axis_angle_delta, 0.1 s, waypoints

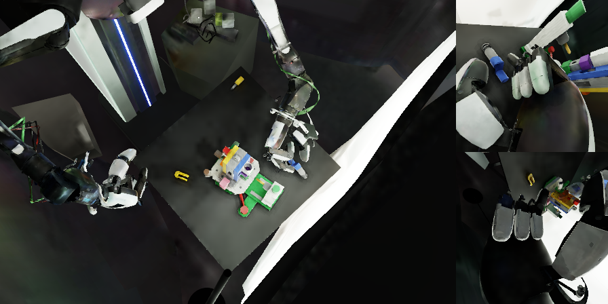R 326 -259 177, 1 99 -14, -55 12 83, 54, tips 35 114 71, 39 35 78, 22 74 5, 36 74 -9, 47 74 -25. L 628 95 39, 61 -4 -79, -6 -100 0, 35, tips 43 -103 76, 42 -41 78, 28 -73 16, 41 -70 3, 56 -67 -11. Camera 691 -271 1244, -19 19 -96, 70 71 0

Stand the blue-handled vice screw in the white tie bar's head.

right position: -0.1 0.0 0.0; rotation: 0.50 0.64 0.58 0.2; gripper: 6.0; thumb: 0.0 -0.1 0.0; index: 0.0 0.1 0.0
left position: 0.3 0.0 -1.0; rotation: 0.43 0.00 0.90 0.5; gripper: 3.9; index: 0.0 -0.1 0.0
